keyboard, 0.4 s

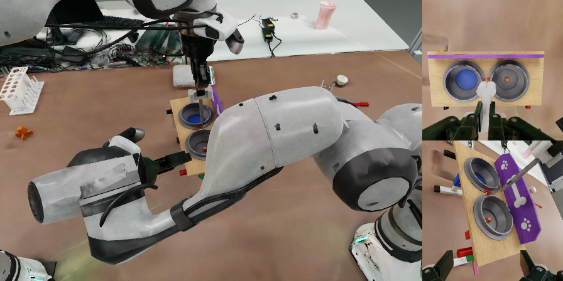R -91 598 398, 52 59 62, 77 -64 -4, 88. L -32 484 555, 1 100 -4, 25 -4 -97, 12. Camera 857, 0 79 62, 100 0 0

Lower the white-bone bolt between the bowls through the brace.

L> f10 x11
